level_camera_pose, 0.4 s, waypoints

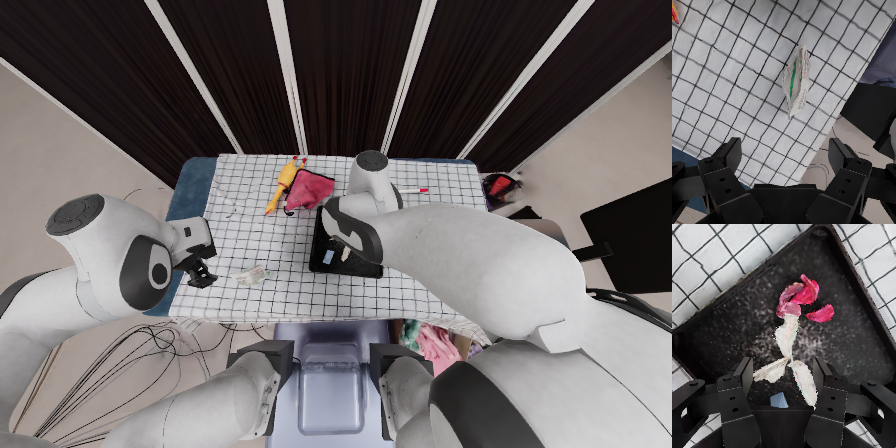R 67 709 308, -4 100 0, 76 3 -65, 53. L -343 589 124, 0 100 0, 44 0 -90, 75. Camera 852, 0 92 38, 100 0 0
R517677327496600500576503435053 L414647281500600500544500410075

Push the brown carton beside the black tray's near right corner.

R537671324500600500570500429085
